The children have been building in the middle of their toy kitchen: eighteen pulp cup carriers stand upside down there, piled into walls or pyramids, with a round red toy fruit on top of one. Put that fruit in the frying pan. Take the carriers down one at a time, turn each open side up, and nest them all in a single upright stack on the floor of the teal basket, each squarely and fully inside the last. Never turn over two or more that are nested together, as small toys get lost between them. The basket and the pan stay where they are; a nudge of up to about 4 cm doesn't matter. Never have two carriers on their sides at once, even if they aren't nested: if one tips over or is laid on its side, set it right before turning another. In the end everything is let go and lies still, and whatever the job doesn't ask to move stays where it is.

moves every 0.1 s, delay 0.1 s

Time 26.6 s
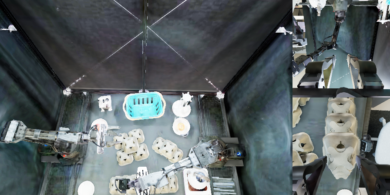C564 R500771252501600502501502400061 L471741305600500498502501600022

R503500501
R502498501
R502497500
R502497500
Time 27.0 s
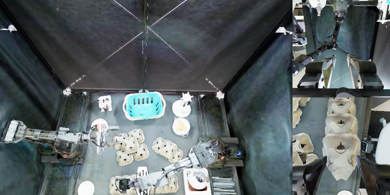C564 R501772253502600502501502400061 L471741305600500498502501600022

R501497500
R501498501
hold
hold
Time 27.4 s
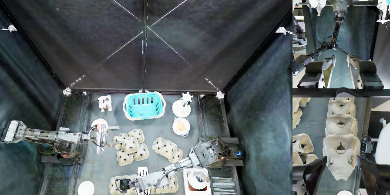C564 R501771253502600502501502400061 L471741305600500498502501600022

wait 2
R500503501
R501505501
R502506501501500499500
R502507502
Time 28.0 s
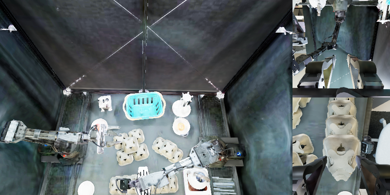C564 R501772253502600503501503400061 L471741305600500498502501600022

R502508501
R501508501500500499500
R500507500500500499495
R500507500500500500495
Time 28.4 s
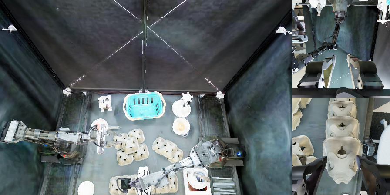C564 R502774253504600503501503400061 L471741305600500498502501600022

R499509500500500500494
R500510500
R499512500
R500500500500500500500
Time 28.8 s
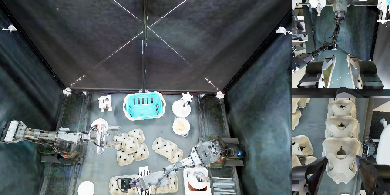C564 R502775253502600503501503400057 L471741305600500498502501600022

R500500500500500500506
hold
hold
R500502500500500500490
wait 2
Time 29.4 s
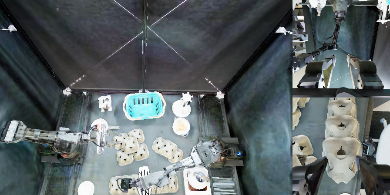C564 R502775253502600502501502400057 L471741305600500498502501600022

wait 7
R500495501
R500488501
R502474509498500505490
R502462516496500510490
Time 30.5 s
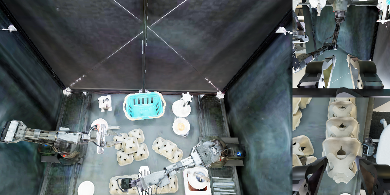C564 R503773253502600503501502400057 L471741305600500498502501600022

R505456531493500521490
R506458545491500529490
R505467553491501536490
R505475554492502538490
